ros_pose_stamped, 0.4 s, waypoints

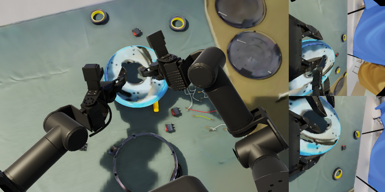R 561 -166 49, 56 10 -82, 17 -99 -1, 82. L 572 -16 67, 72 -41 -56, -37 -91 20, 73. Camera 139 11 1044, 30 -10 -95, -32 -95 0
right_pose: {position: {x: 0.5611, y: -0.1656, z: 0.0493}, orientation: {x: -0.951, y: -0.082, z: -0.296, w: 0.029}}
right_gripper: {position: 0.0820}
left_pose: {position: {x: 0.5717, y: -0.0159, z: 0.0669}, orientation: {x: 0.873, y: -0.124, z: 0.438, w: 0.175}}
left_gripper: {position: 0.0725}

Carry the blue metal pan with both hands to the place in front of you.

right_pose: {position: {x: 0.5241, y: -0.0689, z: 0.0477}, orientation: {x: -0.951, y: -0.084, z: -0.297, w: 0.028}}
right_gripper: {position: 0.0412}
left_pose: {position: {x: 0.5330, y: 0.0812, z: 0.0632}, orientation: {x: 0.874, y: -0.122, z: 0.436, w: 0.175}}
left_gripper: {position: 0.0379}
